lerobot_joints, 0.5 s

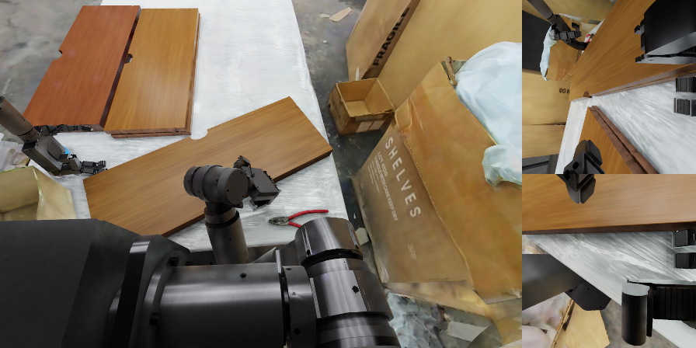R joints -109 126 -150 131 80 117 42, 278 -261 89, -15 61 -78, 15 79 59, 121, tips -61 -29 152, -100 -166 147, -77 -188 143, -6 -90 62. L joints -25 77 -133 69 -137 -75 40, 464 254 108, 47 -86 -21, -57 -12 -82, 121, tips -61 51 146, -91 186 128, -68 211 123, -11 105 32. Camera 27 -297 758, 44 -4 -90, -4 -100 2
{"right_j1.pos": -109.4, "right_j2.pos": 125.6, "right_j3.pos": -150.4, "right_j4.pos": 131.1, "right_j5.pos": 79.6, "right_j6.pos": 116.9, "right_j7.pos": 42.2, "right_grip.pos": 98, "right_thumb_x.pos": -60.9, "right_thumb_y.pos": -28.9, "right_thumb_z.pos": 151.9, "right_index_x.pos": -100.1, "right_index_y.pos": -165.7, "right_index_z.pos": 146.8, "right_middle_x.pos": -76.8, "right_middle_y.pos": -187.5, "right_middle_z.pos": 142.7, "right_ring_x.pos": -5.8, "right_ring_y.pos": -89.7, "right_ring_z.pos": 62.3, "left_j1.pos": -25.5, "left_j2.pos": 77.1, "left_j3.pos": -133.2, "left_j4.pos": 69.2, "left_j5.pos": -136.9, "left_j6.pos": -74.9, "left_j7.pos": 39.5, "left_grip.pos": 93, "left_thumb_x.pos": -61.3, "left_thumb_y.pos": 50.6, "left_thumb_z.pos": 145.6, "left_index_x.pos": -91.2, "left_index_y.pos": 186.2, "left_index_z.pos": 127.8, "left_middle_x.pos": -68.4, "left_middle_y.pos": 210.5, "left_middle_z.pos": 123.1, "left_ring_x.pos": -11.1, "left_ring_y.pos": 104.8, "left_ring_z.pos": 32.3}

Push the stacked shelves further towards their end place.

{"right_j1.pos": -105.3, "right_j2.pos": 125.0, "right_j3.pos": -146.0, "right_j4.pos": 129.8, "right_j5.pos": 83.5, "right_j6.pos": 117.6, "right_j7.pos": 41.0, "right_grip.pos": 100, "right_thumb_x.pos": -60.7, "right_thumb_y.pos": -29.1, "right_thumb_z.pos": 151.8, "right_index_x.pos": -98.2, "right_index_y.pos": -163.1, "right_index_z.pos": 147.1, "right_middle_x.pos": -76.6, "right_middle_y.pos": -187.2, "right_middle_z.pos": 142.8, "right_ring_x.pos": -5.9, "right_ring_y.pos": -89.5, "right_ring_z.pos": 61.6, "left_j1.pos": -26.4, "left_j2.pos": 77.1, "left_j3.pos": -134.1, "left_j4.pos": 72.2, "left_j5.pos": -136.4, "left_j6.pos": -73.7, "left_j7.pos": 36.4, "left_grip.pos": 96, "left_thumb_x.pos": -61.2, "left_thumb_y.pos": 50.6, "left_thumb_z.pos": 145.6, "left_index_x.pos": -91.0, "left_index_y.pos": 185.8, "left_index_z.pos": 127.9, "left_middle_x.pos": -68.4, "left_middle_y.pos": 210.5, "left_middle_z.pos": 123.1, "left_ring_x.pos": -11.1, "left_ring_y.pos": 104.8, "left_ring_z.pos": 32.4}
